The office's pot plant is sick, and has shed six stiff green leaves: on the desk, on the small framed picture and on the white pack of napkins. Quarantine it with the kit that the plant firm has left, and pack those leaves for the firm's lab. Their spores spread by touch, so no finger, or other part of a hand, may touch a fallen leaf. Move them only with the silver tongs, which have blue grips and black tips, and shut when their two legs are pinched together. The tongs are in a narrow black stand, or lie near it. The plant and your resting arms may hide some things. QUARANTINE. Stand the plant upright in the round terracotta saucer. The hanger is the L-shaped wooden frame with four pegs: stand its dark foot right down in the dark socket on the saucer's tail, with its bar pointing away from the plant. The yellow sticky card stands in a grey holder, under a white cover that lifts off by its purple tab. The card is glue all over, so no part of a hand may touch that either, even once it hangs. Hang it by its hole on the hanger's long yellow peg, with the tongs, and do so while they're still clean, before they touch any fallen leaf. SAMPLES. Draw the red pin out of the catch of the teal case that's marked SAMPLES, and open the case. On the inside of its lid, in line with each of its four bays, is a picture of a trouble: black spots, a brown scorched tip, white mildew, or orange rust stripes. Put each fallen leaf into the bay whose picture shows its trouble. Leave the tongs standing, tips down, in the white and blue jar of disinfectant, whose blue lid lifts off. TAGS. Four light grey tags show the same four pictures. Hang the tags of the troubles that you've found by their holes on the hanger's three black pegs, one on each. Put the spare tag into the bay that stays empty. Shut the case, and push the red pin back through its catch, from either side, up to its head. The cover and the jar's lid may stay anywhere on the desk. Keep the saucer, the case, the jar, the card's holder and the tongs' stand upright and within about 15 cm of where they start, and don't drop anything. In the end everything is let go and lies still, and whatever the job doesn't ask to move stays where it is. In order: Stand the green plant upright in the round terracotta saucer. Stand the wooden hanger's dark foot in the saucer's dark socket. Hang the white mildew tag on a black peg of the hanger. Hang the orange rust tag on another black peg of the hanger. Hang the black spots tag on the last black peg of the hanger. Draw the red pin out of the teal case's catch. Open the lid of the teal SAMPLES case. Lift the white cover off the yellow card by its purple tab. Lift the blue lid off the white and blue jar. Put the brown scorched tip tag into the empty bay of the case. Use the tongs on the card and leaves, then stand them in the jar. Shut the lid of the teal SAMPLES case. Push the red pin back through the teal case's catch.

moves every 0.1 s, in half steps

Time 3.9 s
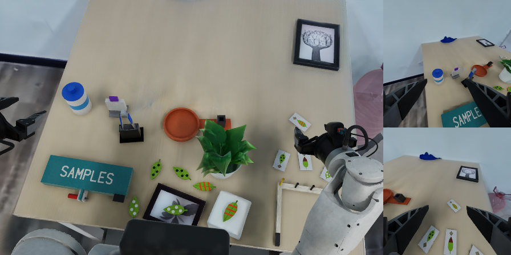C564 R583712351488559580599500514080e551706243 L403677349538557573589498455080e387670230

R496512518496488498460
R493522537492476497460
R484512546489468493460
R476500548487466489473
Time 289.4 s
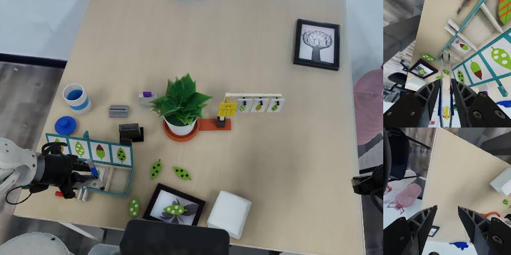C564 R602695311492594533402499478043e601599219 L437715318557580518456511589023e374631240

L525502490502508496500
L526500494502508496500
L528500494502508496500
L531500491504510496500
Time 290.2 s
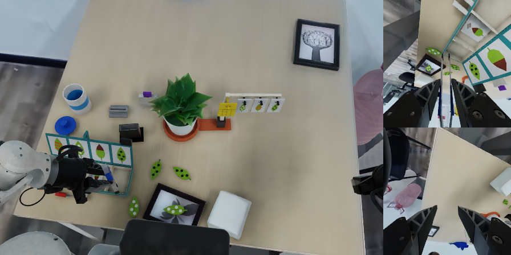C564 R602695311492594533402499478043e601599219 L448714316563576514467510594023e373631244

L531502491504510496500
L531502491504508498500
L527502492504508498500
L527500492502508496500
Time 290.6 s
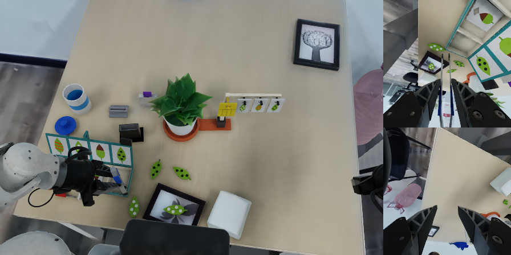C564 R602695311492594533402499478043e601599219 L453715314566574512473508596023e373632247

L527502492502508496500
L529502492504508496500
L529502492504508496500
L527500492502508496500
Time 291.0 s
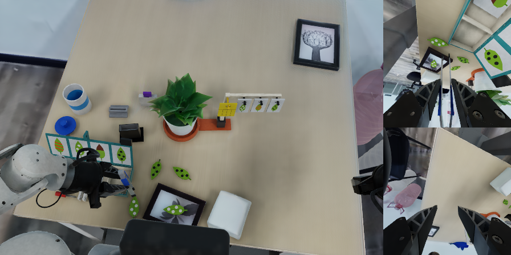C564 R602695311492594533402499478043e601599219 L459715313568572510478508597023e373633250

L527502492502508498500
L527502492504508498500
L529502490504508496500
L531502489504508496500
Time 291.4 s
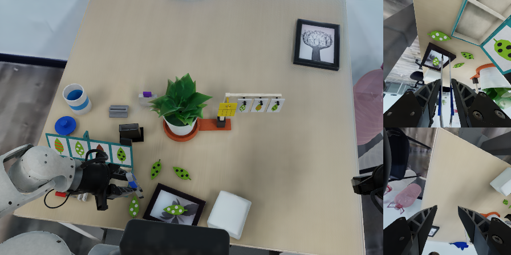C564 R602695311492594533402499478043e601599219 L464715311570571508483506598023e373634253

L527502492502508498500
L527502492502508498500
L527502492504506498500
L529502490504506496500
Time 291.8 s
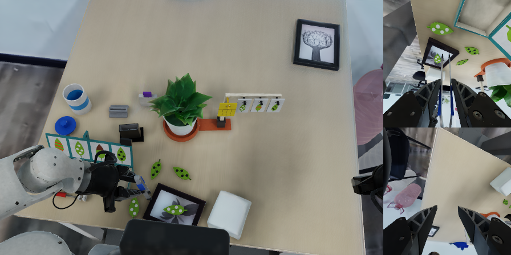C564 R602695311492594533402499478043e601599219 L470715310572569507487504599023e373635257

L529502490502508496500
L525502490502508498500
L525502492502506498500
L529502490502506498500
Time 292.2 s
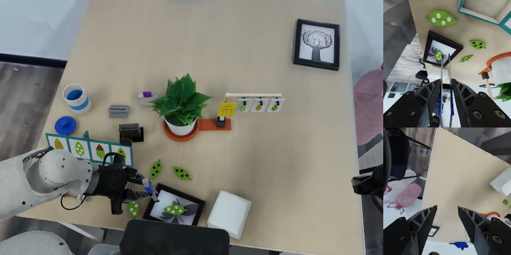C564 R602695311492594533402499478043e601599219 L475715308574568504492503600023e373636261

L529502490504508498500
L529502490504508498500
L525502490502506496500
L527502490502506496500
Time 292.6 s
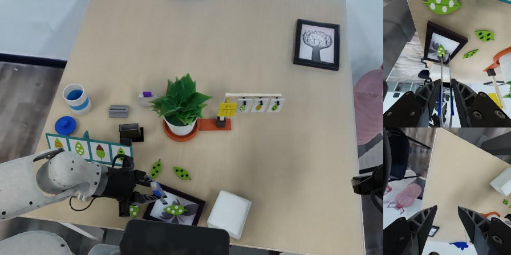C564 R602695311492594533402499478043e601599219 L480715306575566502496501600023e374638265

L527504490502506498500
L527504490502506498500
L525504490502506498500
L523502490502506498500
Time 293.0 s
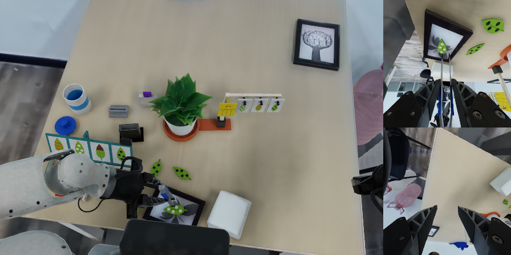C564 R602695311492594533402499478043e601599219 L486716305576565500500500600023e375640269

L517502493
L515502493502504500500
L515502493
L517502493502504498500e502516506
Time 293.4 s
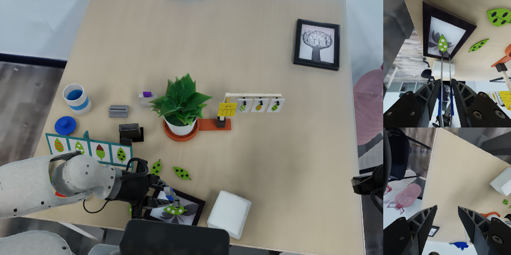C564 R602695311492594533402499478043e601599219 L489716304577564499502499600023e376641271

L515502493e502516504
L513504493500502498500
L512504497
L510502497502504500500
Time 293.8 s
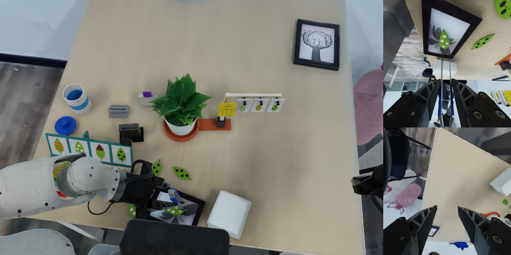C564 R602695311492594533402499478043e601599219 L491716302577563498504498600023e377643273

L508502499
L508502499502502498500
L510502501
L508506499
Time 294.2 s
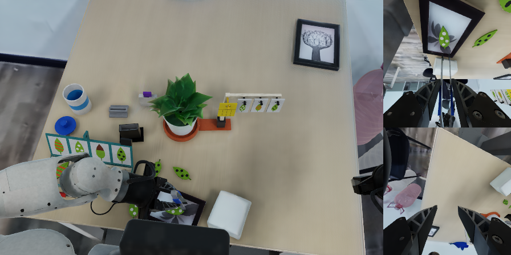C564 R602695311492594533402499478043e601599219 L493716302578563498505498600023e377644274

L504510498
L502512500
L502510500
L504510500502502500500
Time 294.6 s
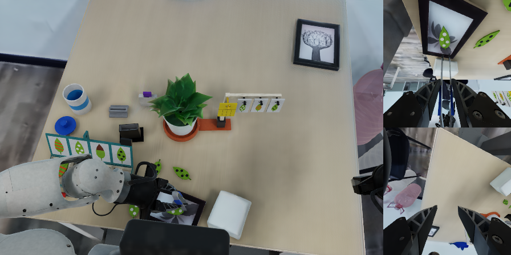C564 R602695311492594533402499478043e601599219 L494718302578563498505497600023e378645275

L504510500
L504510500
L502506500
hold
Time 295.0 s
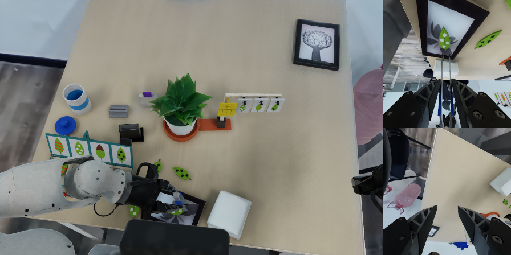C564 R602695311492594533402499478043e601599219 L494719301578563497506497600023e378646276

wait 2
L500510500
L500516500
L498518498500502498500
L500514498
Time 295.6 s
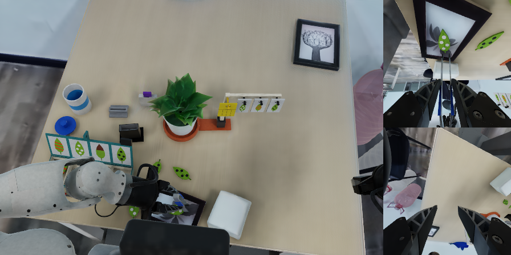C564 R602695311492594533402499478043e601599219 L494722301578562497506497600023e378647276

L498514498
L500510500
L500510500
L500506500
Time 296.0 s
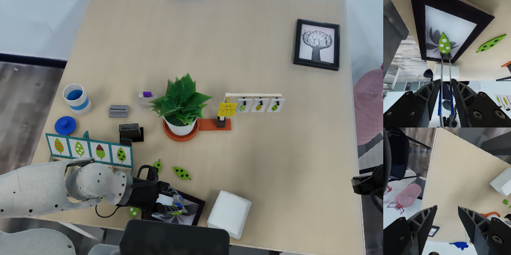C564 R602695311492594533402499478043e601599219 L494724301578562497507497600023e379647277

hold
L500502500500500500486
L500502500500500500486
L500500500500500500491
